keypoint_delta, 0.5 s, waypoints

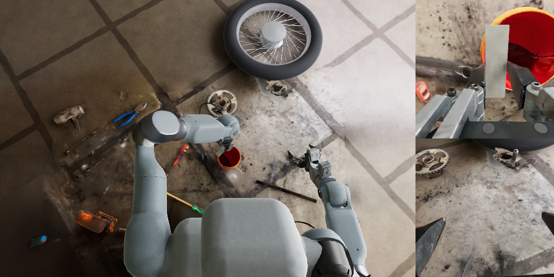R 393 1261 361, -21 59 78, 96 -1 27, 101. L 62 1359 388, 0 100 -1, 71 0 -70, 23. Camera 1498, -1 95 31, 100 1 0

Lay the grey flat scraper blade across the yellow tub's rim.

L501499504484501517517501484
